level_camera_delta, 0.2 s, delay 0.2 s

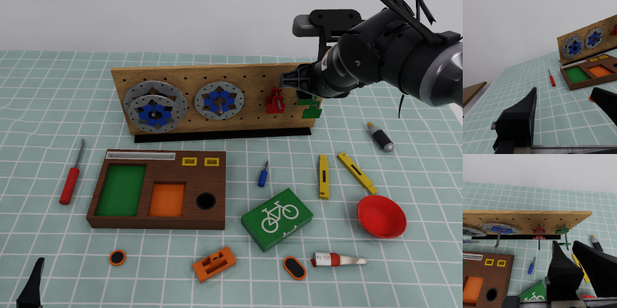R 151 366 453, -7 76 65, 100 1 9, 31. L -281 400 145, -7 25 96, 95 32 -2, 100. Camera 551, 2 78 63, 100 -3 0

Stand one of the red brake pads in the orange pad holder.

R465515506489500500500
